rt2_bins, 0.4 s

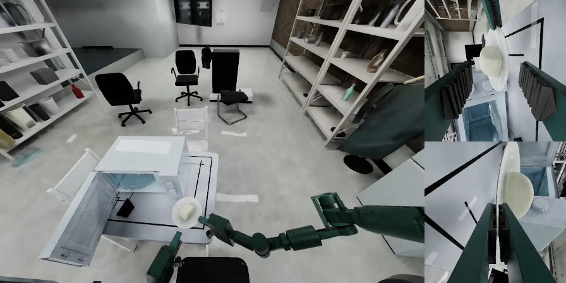R 311 55 113, 45 82 -35, 18 31 94, 4. L 220 146 151, 90 -27 -34, -32 10 -94, 47. Base. Camera 60 -5 877, 73 1 -69, 1 -100 -1

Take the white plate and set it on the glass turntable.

0 130 106 150 125 131 151 255 128 128 128 128 128 128 107 128 128 128
